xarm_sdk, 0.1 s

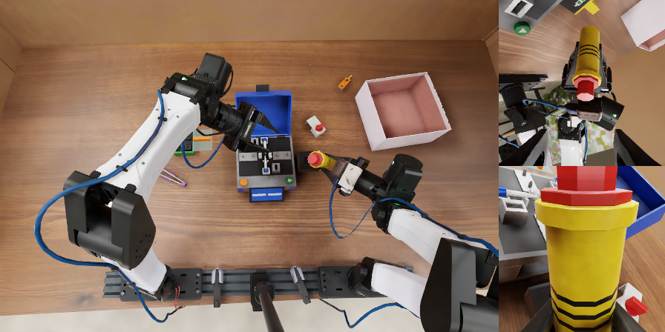R 293 -176 96, 62 71 -34, 76 -44 48, 34. L 312 -20 205, -19 -82 -54, 79 -45 41, 44. Camera 63 31 787, 31 -1 -95, -1 -100 0
right.set_servo_cartesian([293.1, -175.5, 96.3, 125.1, -54.3, 109.3])
right.set_gripper_position(303)
left.set_servo_cartesian([311.5, -19.9, 204.7, 142.6, 47.5, 31.1])
left.set_gripper_position(394)

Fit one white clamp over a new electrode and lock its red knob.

right.set_servo_cartesian([338.5, -220.8, 151.9, 130.2, -48.4, 90.0])
right.set_gripper_position(193)
left.set_servo_cartesian([372.3, 46.1, 172.0, 150.8, 26.7, 27.2])
left.set_gripper_position(386)
